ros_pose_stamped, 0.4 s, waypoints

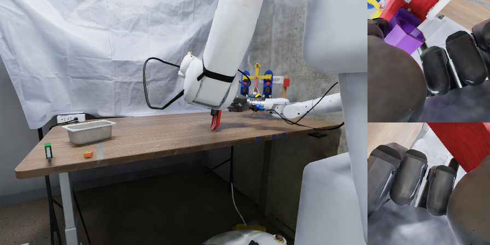R 502 -45 151, -7 99 -9, -97 -5 25, 50, tips -75 -136 221, -74 -198 222, -31 -144 124, -10 -148 122, 4 -150 111. L 527 -40 249, -2 -96 -28, 96 6 -28, 39, tips -54 138 227, -53 188 229, -23 143 133, -3 147 129, 11 154 117. Camera -321 512 228, 90 -39 -20, -40 -92 0
right_pose: {position: {x: 0.5015, y: -0.0447, z: 0.1509}, orientation: {x: -0.471, y: 0.567, z: 0.549, w: 0.394}}
right_gripper: {position: 0.0495}
right_thumb: {thumb_x: -0.0749, thumb_y: -0.1362, thumb_z: 0.2208}
right_index: {index_x: -0.0744, index_y: -0.1980, index_z: 0.2218}
right_middle: {middle_x: -0.0313, middle_y: -0.1437, middle_z: 0.1240}
right_ring: {ring_x: -0.0099, ring_y: -0.1479, ring_z: 0.1217}
right_little: {little_x: 0.0043, little_y: -0.1498, little_z: 0.1106}
left_pose: {position: {x: 0.5272, y: -0.0396, z: 0.2493}, orientation: {x: 0.482, y: 0.638, z: -0.485, w: 0.353}}
left_gripper: {position: 0.0385}
left_thumb: {thumb_x: -0.0536, thumb_y: 0.1377, thumb_z: 0.2270}
left_index: {index_x: -0.0527, index_y: 0.1881, index_z: 0.2285}
left_middle: {middle_x: -0.0226, middle_y: 0.1430, middle_z: 0.1329}
left_ring: {ring_x: -0.0035, ring_y: 0.1468, ring_z: 0.1290}
left_little: {little_x: 0.0107, little_y: 0.1541, little_z: 0.1172}

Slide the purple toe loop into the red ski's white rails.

right_pose: {position: {x: 0.5015, y: -0.0451, z: 0.1509}, orientation: {x: -0.472, y: 0.568, z: 0.548, w: 0.393}}
right_gripper: {position: 0.0039}
right_thumb: {thumb_x: -0.0750, thumb_y: -0.1360, thumb_z: 0.2208}
right_index: {index_x: -0.0743, index_y: -0.1978, index_z: 0.2217}
left_pose: {position: {x: 0.5261, y: -0.0401, z: 0.2456}, orientation: {x: 0.481, y: 0.639, z: -0.486, w: 0.352}}
left_gripper: {position: 0.0000}
left_thumb: {thumb_x: -0.0537, thumb_y: 0.1374, thumb_z: 0.2271}
left_index: {index_x: -0.0526, index_y: 0.1879, index_z: 0.2285}
left_middle: {middle_x: -0.0227, middle_y: 0.1430, middle_z: 0.1328}
